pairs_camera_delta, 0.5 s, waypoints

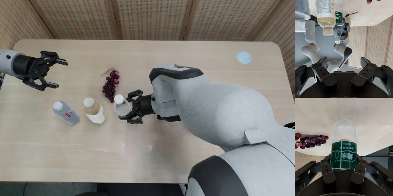R -100 48 831, -86 18 48, 0 94 -35, 56. L -308 -86 721, 97 22 -4, 22 -91 34, 85. Camera 894, 0 -35 -94

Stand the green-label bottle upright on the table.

R: position x=-5 y=-1 z=+3 rotation rx=+0.0 ry=-1.1 rz=-0.3 grip=-39 | L: position x=+0 y=+1 z=+0 rotation rx=-0.1 ry=+0.0 rz=+0.1 grip=+1
